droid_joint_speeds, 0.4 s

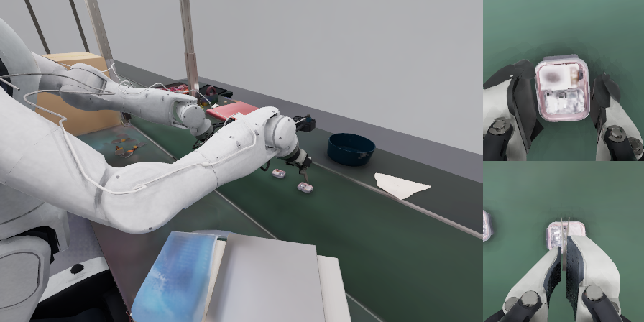R joints -41 -59 71 -64 -61 -4 53, 656 -389 96, 71 -2 -70, 8 -99 11, 3. L joints 24 -110 -35 -24 46 24 -46, 587 -74 12, 49 -12 -86, -24 -97 0, 37. Camera 107 -687 484, 58 62 -53, 73 -68 1

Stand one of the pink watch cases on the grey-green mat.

[-0.04, 0.10, 0.08, -0.32, 0.11, 0.05, 0.35, 1.00, -0.07, 0.01, 0.27, 0.06, -0.32, 0.02, 0.05, 1.00]
